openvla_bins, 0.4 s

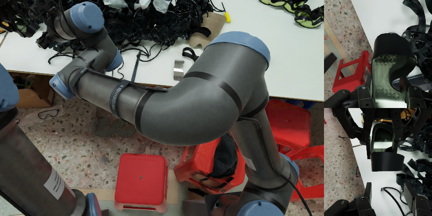R -424 -260 703, -77 -7 63, 41 -82 41, 47. L -499 -285 712, 10 48 87, 41 -82 40, 40. Camera 776, 6 -41 -91

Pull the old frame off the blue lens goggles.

114 124 135 128 128 128 139 128 128 128 128 128 128 2
